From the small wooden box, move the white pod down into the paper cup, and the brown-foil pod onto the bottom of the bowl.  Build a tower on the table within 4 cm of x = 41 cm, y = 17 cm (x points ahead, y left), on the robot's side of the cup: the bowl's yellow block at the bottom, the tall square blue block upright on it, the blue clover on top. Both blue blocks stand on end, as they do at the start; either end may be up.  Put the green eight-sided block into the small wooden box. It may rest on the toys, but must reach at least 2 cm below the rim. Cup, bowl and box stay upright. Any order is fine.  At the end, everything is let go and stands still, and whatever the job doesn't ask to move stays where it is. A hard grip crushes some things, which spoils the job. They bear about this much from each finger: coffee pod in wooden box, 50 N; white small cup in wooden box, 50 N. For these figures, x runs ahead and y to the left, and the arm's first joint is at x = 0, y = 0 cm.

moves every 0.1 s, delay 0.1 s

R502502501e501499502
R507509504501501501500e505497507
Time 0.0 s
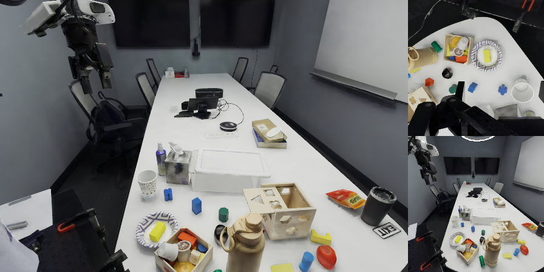C527 R435536382516595475416527548088e372456292

R516521509502503502500e510494514
R526535514504505504500e518490524
R537549517505508505500e526487534
R544562517506510507500e534486542
R549573515507512508500e543486548
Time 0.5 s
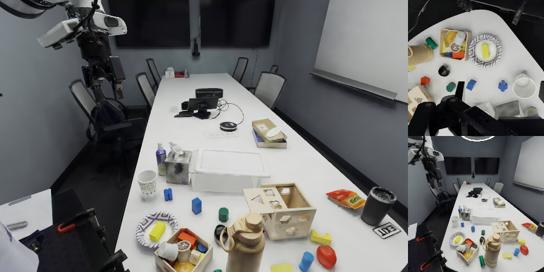C527 R440543384514596477417524550088e375454295

R552583510508515508500e551489552
R553590503509517508500e558493553
R552596495509519507500e564498553
R549599486509520506500e569503550
R545600476508521504500e573510547
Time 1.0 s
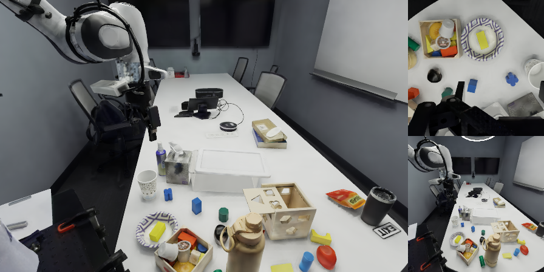C527 R461576386502599488427510567088e394451314

R540598467508522503500e574516542
R533595458507523502500e574521537
R526589453505523500500e572526531
R519582448504522499500e570530524
R512573448503520499500e565532517
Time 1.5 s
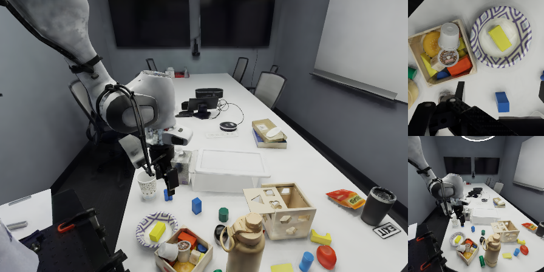C527 R474611370497600497448501585088e419456328

R506563449502518498500e558532512
R503553453502517498500e550531508
R500542459501514497500e541527505
R499531467501511498500e531522503
R499520477500507498500e521515501
